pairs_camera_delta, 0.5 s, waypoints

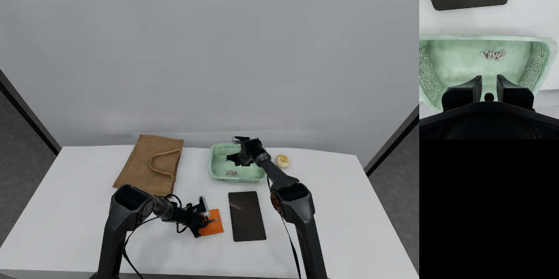R 140 111 1039, -8 39 92, -100 -7 -6, 20. L -28 362 977, 55 42 72, -30 -71 64, 25. Camera 989, -2 -67 -74

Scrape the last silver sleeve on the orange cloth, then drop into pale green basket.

R: position x=+0 y=+0 z=+0 grip=+1 | L: position x=-21 y=-19 z=-31 rotation rx=+0.0 ry=+0.1 rz=-0.1 grip=+1
